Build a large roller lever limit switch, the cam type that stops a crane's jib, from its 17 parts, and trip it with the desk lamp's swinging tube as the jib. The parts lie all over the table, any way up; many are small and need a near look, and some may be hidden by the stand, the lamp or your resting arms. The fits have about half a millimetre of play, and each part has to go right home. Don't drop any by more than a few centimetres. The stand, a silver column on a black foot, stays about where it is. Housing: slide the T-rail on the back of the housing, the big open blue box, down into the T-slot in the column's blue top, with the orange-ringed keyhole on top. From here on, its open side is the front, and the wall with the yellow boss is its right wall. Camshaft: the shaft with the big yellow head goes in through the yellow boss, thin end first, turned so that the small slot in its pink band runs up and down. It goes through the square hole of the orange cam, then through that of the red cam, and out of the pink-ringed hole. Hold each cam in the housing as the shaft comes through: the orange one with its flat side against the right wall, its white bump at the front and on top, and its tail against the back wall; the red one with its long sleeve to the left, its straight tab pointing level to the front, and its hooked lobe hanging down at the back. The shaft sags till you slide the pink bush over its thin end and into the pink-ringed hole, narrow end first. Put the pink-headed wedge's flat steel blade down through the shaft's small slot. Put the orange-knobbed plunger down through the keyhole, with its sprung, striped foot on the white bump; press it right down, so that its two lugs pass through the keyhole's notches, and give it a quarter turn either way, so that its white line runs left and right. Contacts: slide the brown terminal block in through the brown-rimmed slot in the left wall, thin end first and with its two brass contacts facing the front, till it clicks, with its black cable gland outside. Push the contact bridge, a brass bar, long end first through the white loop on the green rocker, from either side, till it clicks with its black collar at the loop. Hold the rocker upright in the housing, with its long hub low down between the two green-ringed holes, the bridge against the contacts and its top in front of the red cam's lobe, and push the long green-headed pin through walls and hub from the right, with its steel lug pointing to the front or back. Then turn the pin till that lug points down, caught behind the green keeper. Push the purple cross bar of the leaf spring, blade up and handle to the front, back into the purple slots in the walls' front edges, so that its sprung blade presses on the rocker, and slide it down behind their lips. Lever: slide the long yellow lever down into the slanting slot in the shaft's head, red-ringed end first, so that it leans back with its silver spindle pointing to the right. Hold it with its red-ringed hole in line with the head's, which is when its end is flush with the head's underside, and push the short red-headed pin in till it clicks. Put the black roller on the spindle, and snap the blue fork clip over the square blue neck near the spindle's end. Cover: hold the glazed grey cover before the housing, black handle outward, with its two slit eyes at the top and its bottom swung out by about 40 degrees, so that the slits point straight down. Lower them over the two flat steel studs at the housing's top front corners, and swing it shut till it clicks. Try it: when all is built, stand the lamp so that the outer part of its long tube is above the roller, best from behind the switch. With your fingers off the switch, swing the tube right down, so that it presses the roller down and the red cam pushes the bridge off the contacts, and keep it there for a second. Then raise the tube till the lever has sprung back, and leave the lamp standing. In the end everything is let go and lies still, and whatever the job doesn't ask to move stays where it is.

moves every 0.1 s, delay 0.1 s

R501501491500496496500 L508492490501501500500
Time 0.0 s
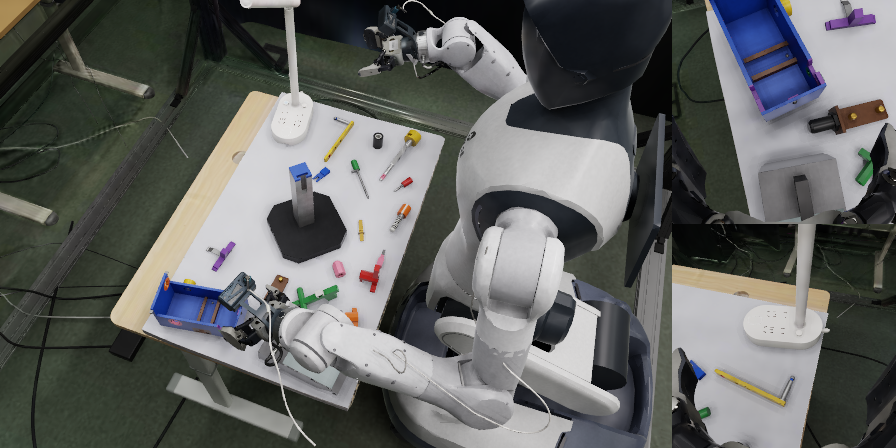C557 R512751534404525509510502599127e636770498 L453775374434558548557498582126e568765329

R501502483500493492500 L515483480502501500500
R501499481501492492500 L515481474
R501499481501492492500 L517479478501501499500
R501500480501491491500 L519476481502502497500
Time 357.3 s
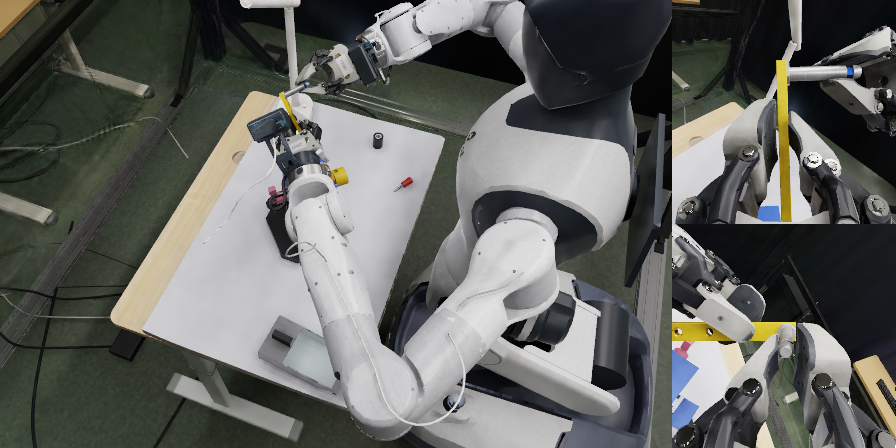C557 R482697450418504443456433560010e591716537 L479706446477496597589459520007e518707309

R499501500500500499491
hold
hold
hold
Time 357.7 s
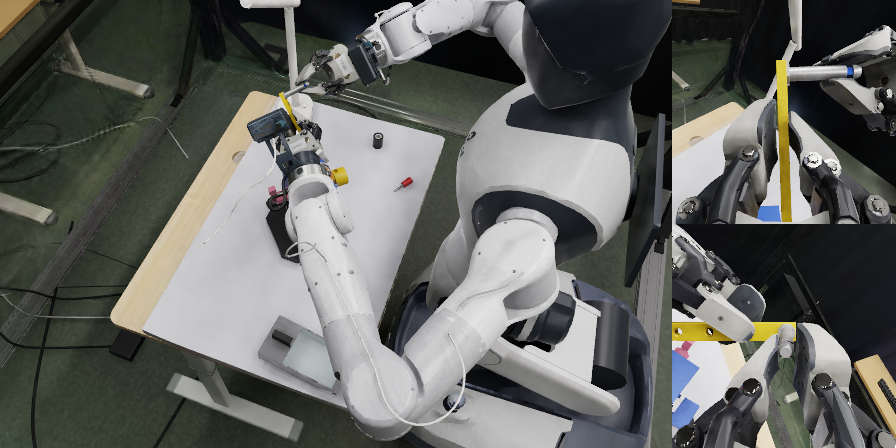C557 R482697450418505443455433560010e590716537 L479706446477496597589459520007e518707309

hold
L500500500500500500514
L500500500500500500512
L500500500500500500510
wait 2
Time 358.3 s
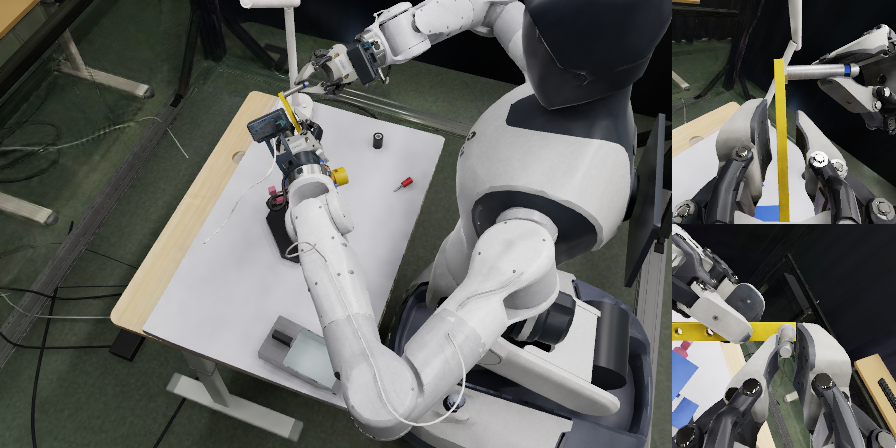C557 R482697450418505444455433560010e590716537 L479706446477496597589459520017e518707309

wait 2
L502500493
L503500487
L502500489
L501500490
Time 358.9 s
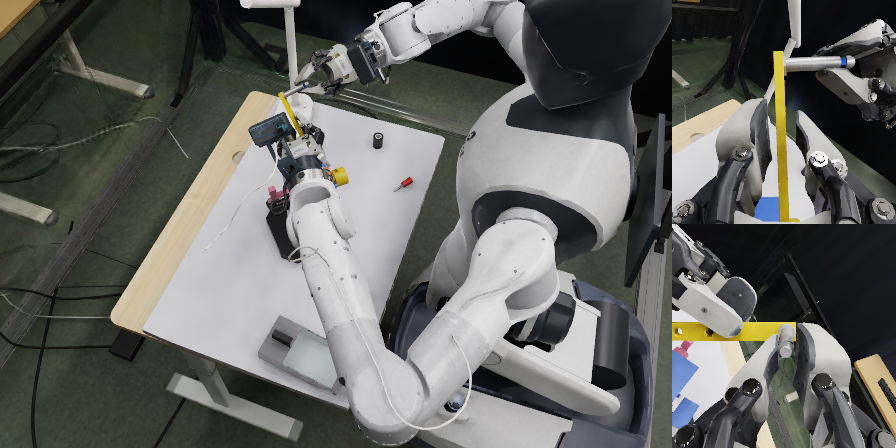C557 R482697450418505444455433560010e590716537 L480706443477497597589459520017e520706307

L502499490
L501499489
L501499492
L501499493
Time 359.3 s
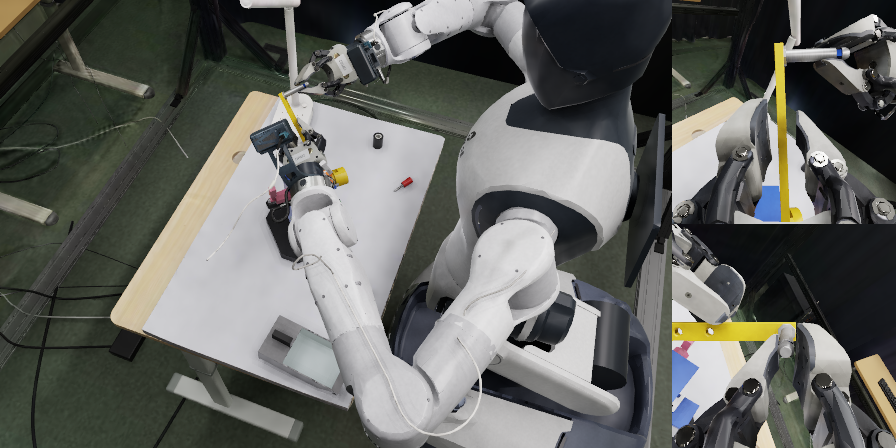C557 R482697450418505444455433560010e590716537 L481706440477497597589459520017e523705304

L501499493
L501499492
L501499493
L500499496
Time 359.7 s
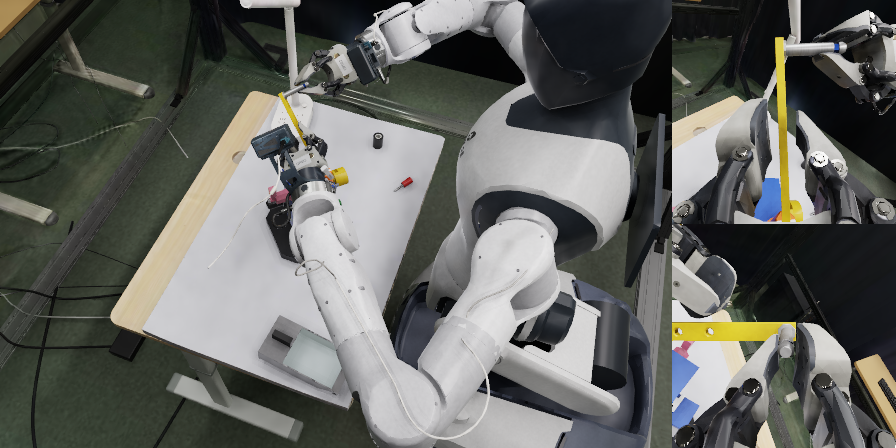C557 R482697450418505444455433560010e590716537 L482706437477497597589459520017e524704302

hold
hold
hold
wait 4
R509497507501497507491 L500500500500500500537
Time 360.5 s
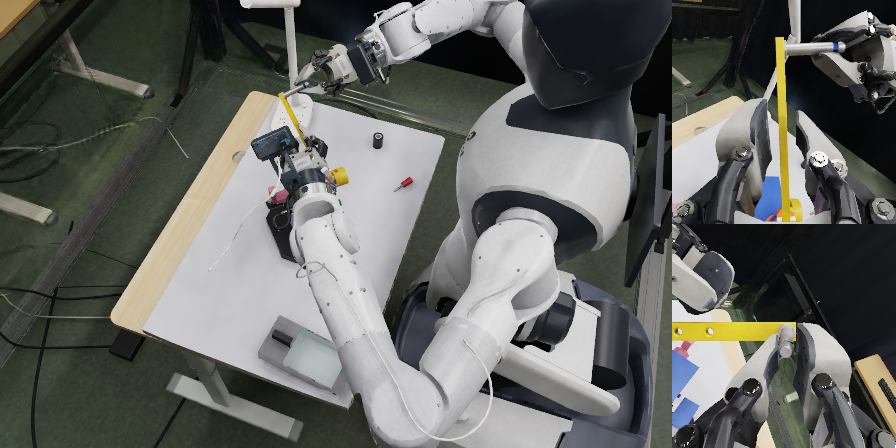C557 R482697450418505444455433560010e593716538 L482706437477497597589459520017e525704302

R518493515503493514491 L500500500500500500537
R521504522504493516491 L500500500500500500526
R520511523503494516491 L500500500500500500508
R519524520503494514491 L504505503493501500500
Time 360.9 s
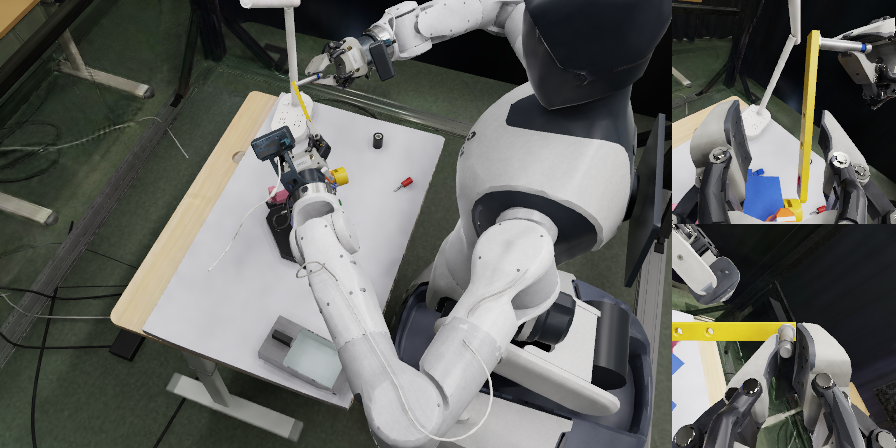C557 R491696456425489434466421551010e602718540 L482706437477497597589459520054e525703302

R518529520503495513491 L508510506486501500500
R511524516502497508491 L507504506489501501500
R508525514502497507491 L508502506490501501500
R511528513502496509491 L508506506488501501500
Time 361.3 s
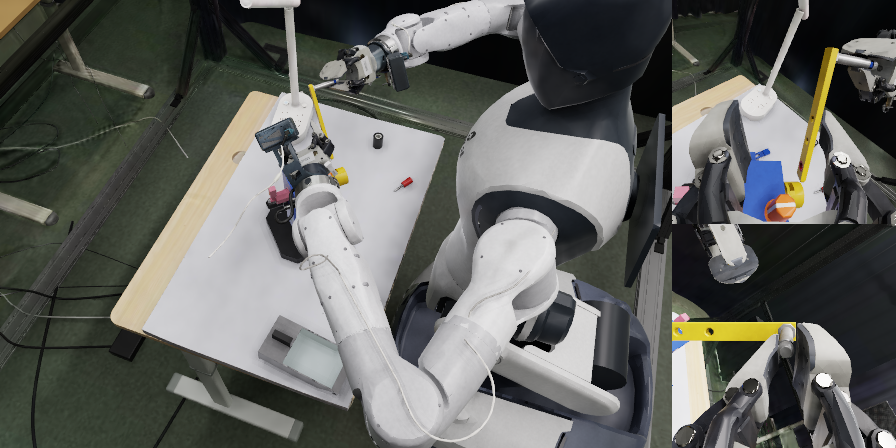C557 R497704461434479428477414546010e611721540 L484710438477514596589463526054e524702303

R510535516502497508491 L510505508488502502500
R505527509501499504491 L510507509486502501500
R501518501 L511509509483502501500
R501508498 L512508510482502502500
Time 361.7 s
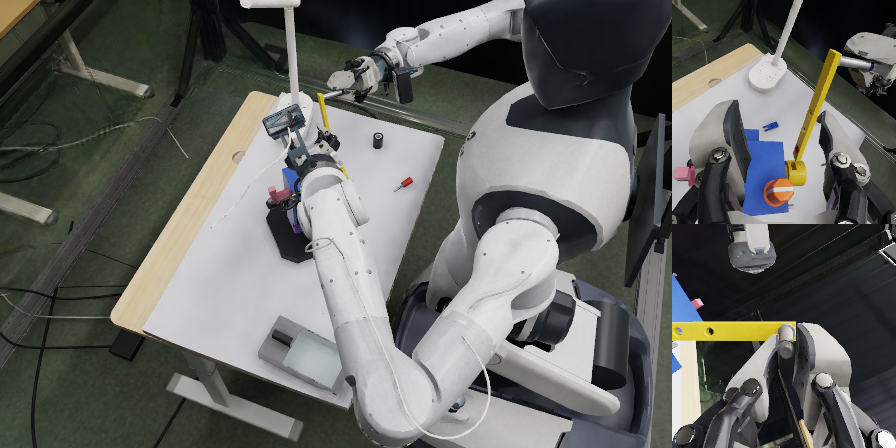C557 R500715464438476426482412544010e613722540 L487715441479534592590469532054e519700307

R501503499 L512508510482502502500
L512509510482502502500
L511510510481502502500
L511510510481501502500e478492534
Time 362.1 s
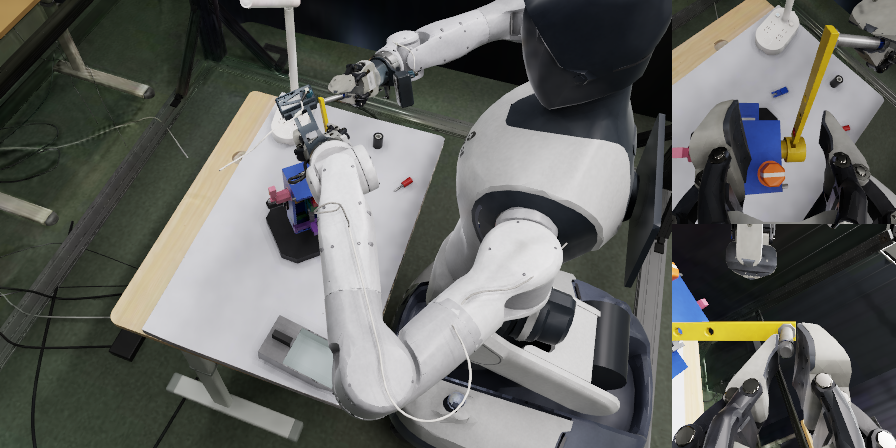C557 R500715463438476426482412544010e613723540 L492720444480557579591481537054e512697317

L511510511481501501500e479490537
L511508511484502501500
L508506509486502502500
L506507506488501501500
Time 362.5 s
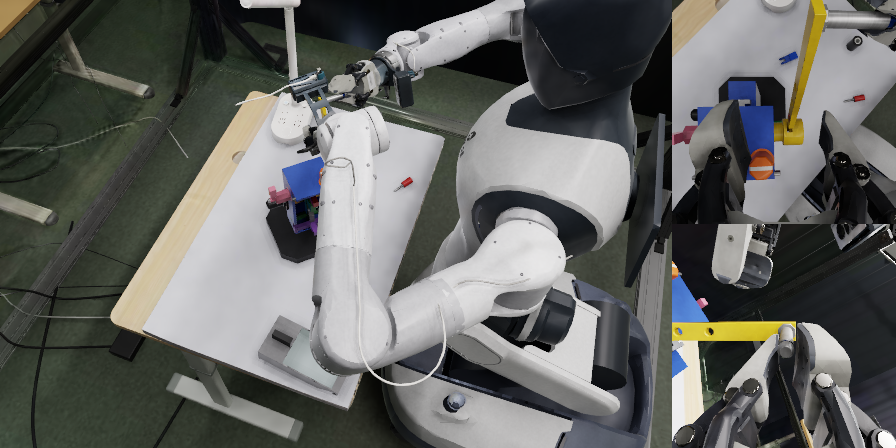C557 R500716464437476426482412544010e613723540 L495723447480573565592490539054e505693328

L503504504493500500500
L503503503495500501500
L503504502493501501500
L505505503492501501500
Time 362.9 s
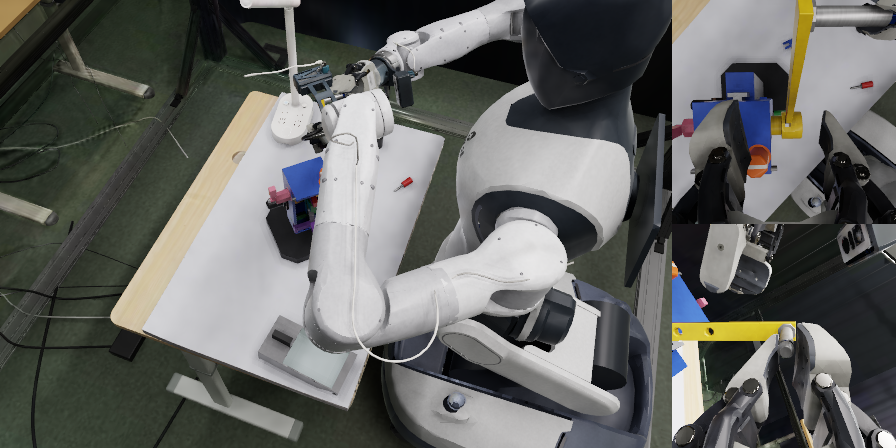C557 R500716464437476426482412544010e613723540 L497725448480580557592495539054e503689335

L503505504493500501500
L504505504493500500500
L503504503494500500500
L501501502
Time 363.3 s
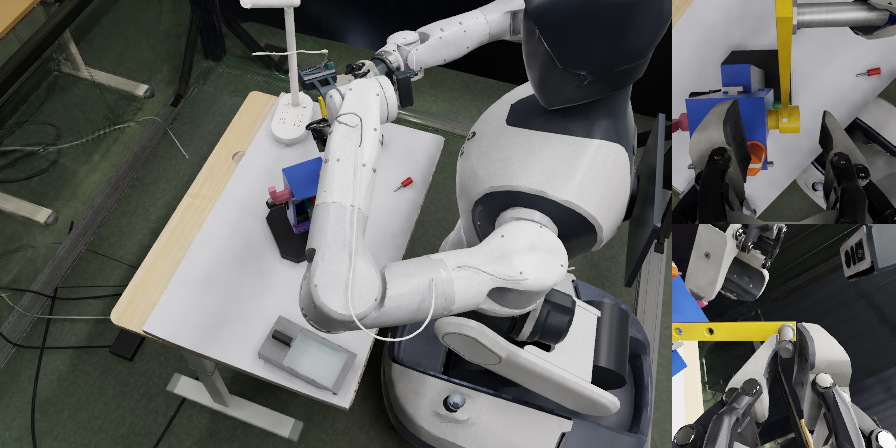C557 R500716464437476426482412544010e613723540 L499727449480585549592499539054e502686341

hold
hold
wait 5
R501502498
R502503497
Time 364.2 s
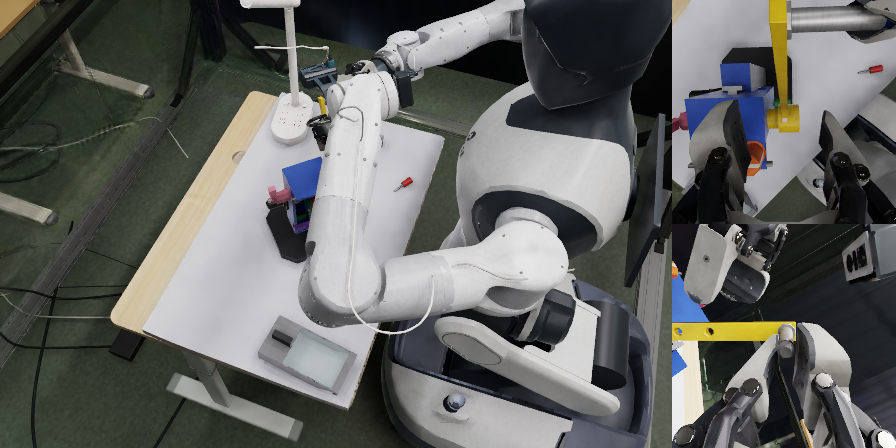C557 R500716464437476426482412544010e613723540 L499727449480586548592500539054e502685342

R502504497
R501504498
R500504498
R500503498
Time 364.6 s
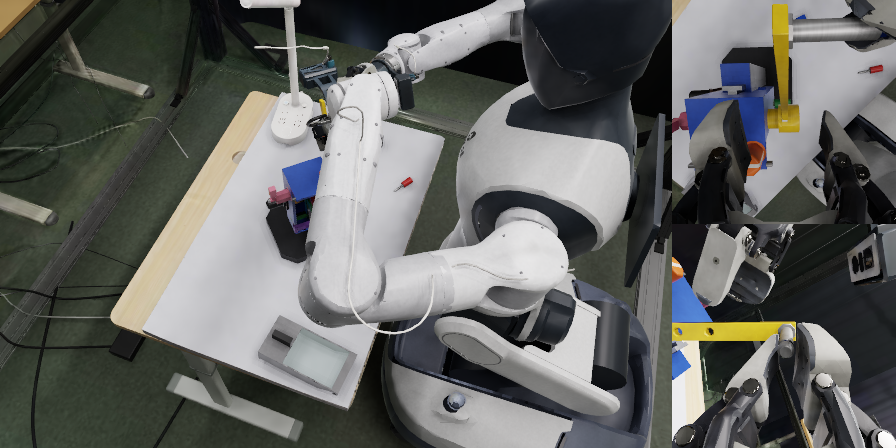C557 R501717463437476426482412544010e614723540 L499727449480586548592500539054e502685342

R501503497
R501503497
R501503497
R501504497
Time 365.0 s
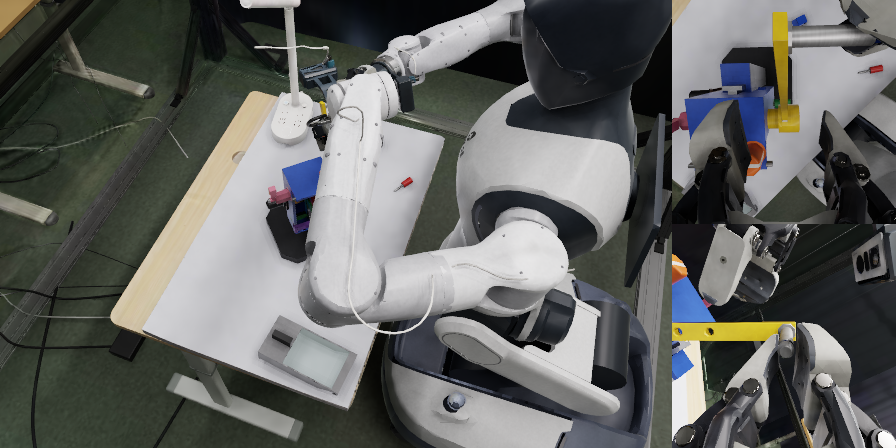C557 R501718462437476426482412544010e614723540 L499727449480586548592500539054e502685342

R501503498
R500502499
hold
hold
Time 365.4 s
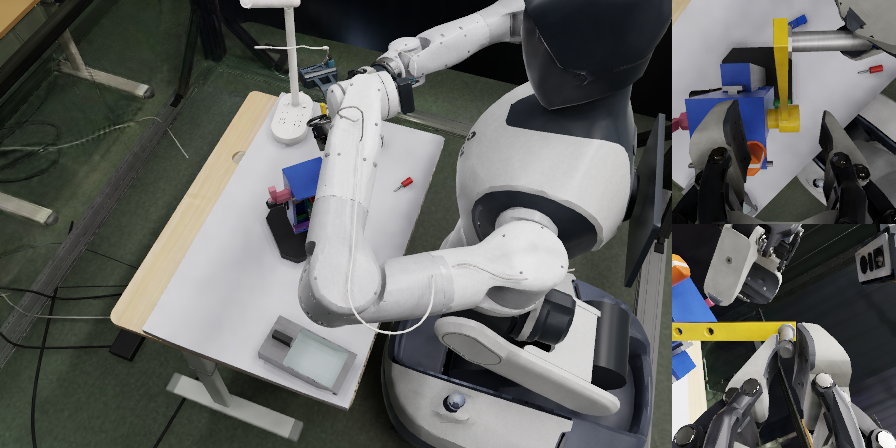C557 R501718462437476426482412544010e613724540 L499727449480586548592500539054e502685342

R501503498
R501506496
R501507496
R501507496
R502507496
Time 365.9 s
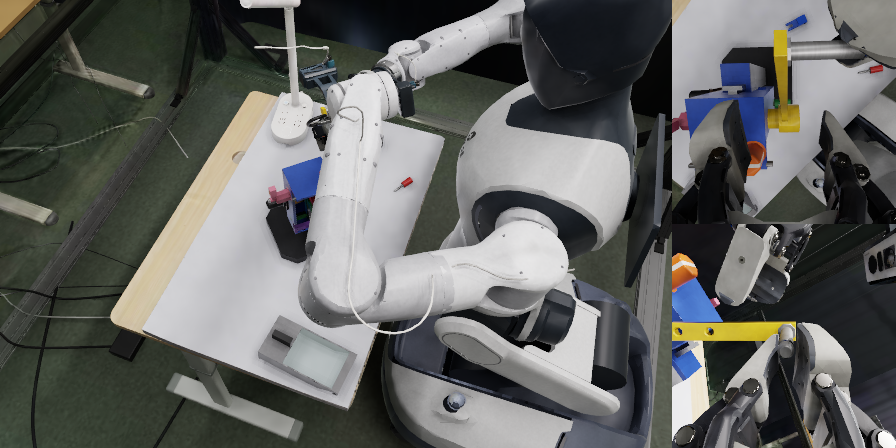C557 R501721461437476426482412544010e613724540 L499727449480586548592500539054e502685342

R502508496
R501505497
R501505497
R501506497
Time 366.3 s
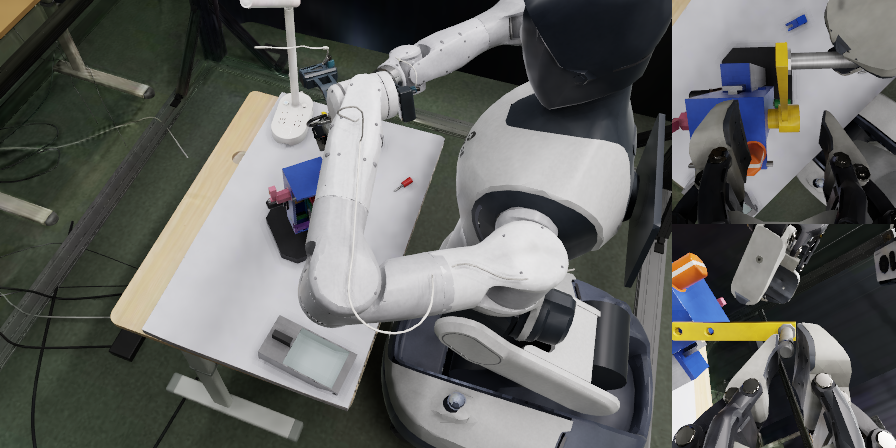C557 R502723460437476426482412544010e613725540 L499727449480586548592500539054e502685342

R501505498
R501504498
R501506497
R500505497
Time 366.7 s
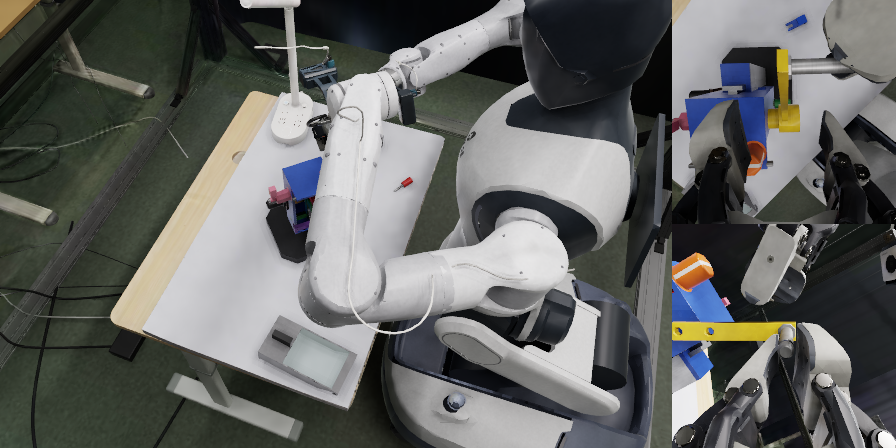C557 R502724459437476426482412544010e613725539 L499727449480586548592500539054e502685342

R500502498
hold
hold
hold
L499506503501500500468
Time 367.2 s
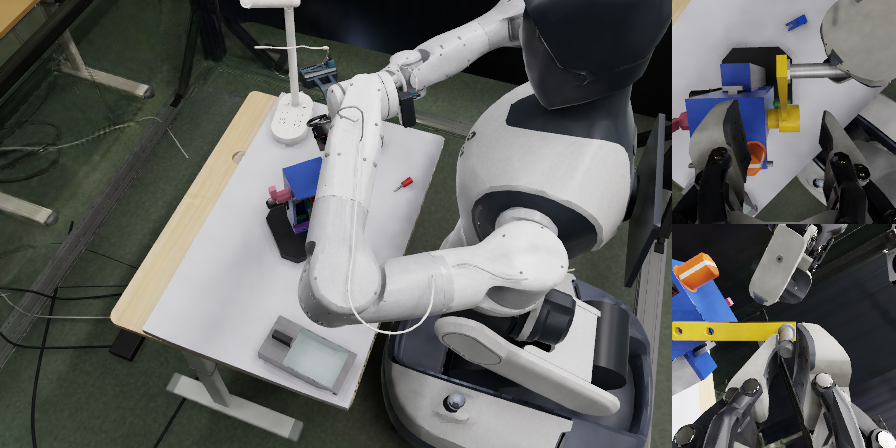C557 R502725459437476426482412544010e613725539 L499727449480586548592500539054e502686342

L498511505501500501468
L499511504500500500478
L500509504500500500494
L499508505
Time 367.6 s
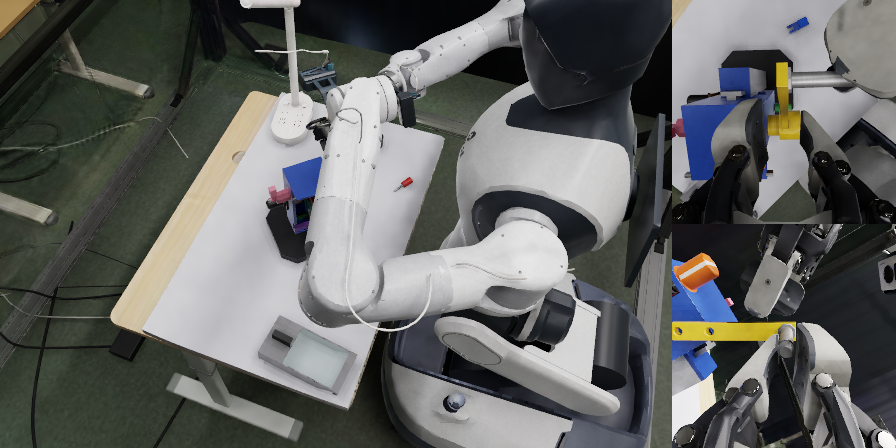C557 R502725459437476426482412544010e613725539 L498730451479585548592501539023e501687343

L499508504
L499505503
L499505503
L499506503
